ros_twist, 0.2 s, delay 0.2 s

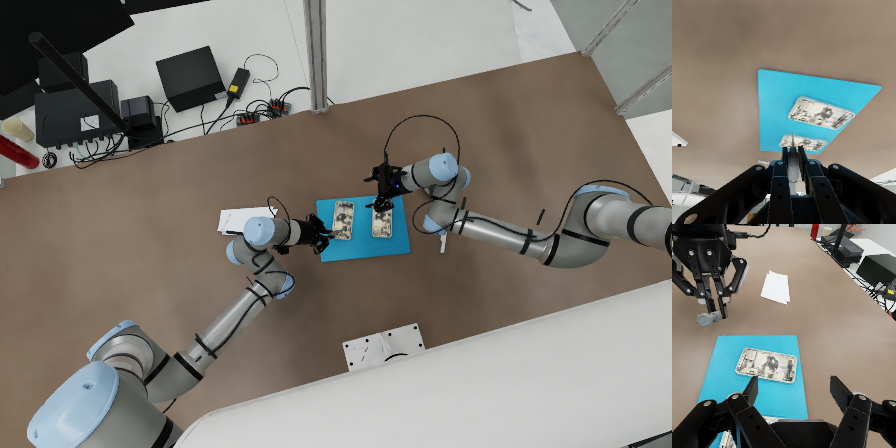R 555 -67 154, 21 64 -74, 97 -23 8, 88. L 452 86 136, -1 -64 -77, 100 -2 0, 16. Camera 137 165 1337, 28 -9 -96, -26 -97 1

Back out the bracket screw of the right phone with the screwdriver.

right_twist: {linear: {x: -0.095, y: 0.084, z: 0.021}, angular: {x: 0.13, y: 0.07, z: 0.18}}
right_gripper: {position: 0.088}
left_twist: {linear: {x: 0.000, y: 0.000, z: 0.000}, angular: {x: 0.00, y: 0.00, z: 0.00}}
left_gripper: {position: 0.000}
